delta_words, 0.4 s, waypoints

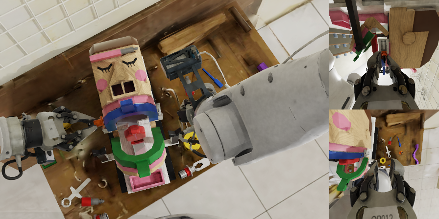R 62 847 243, -16 88 44, 92 -3 40, 32. L -152 902 208, 88 41 24, -26 -2 97, 13. Camera 1114, 0 97 26, 100 0 0

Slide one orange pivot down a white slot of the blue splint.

R away 1 tipaway 0 open 2 L down 4 tipaway 0 close 13
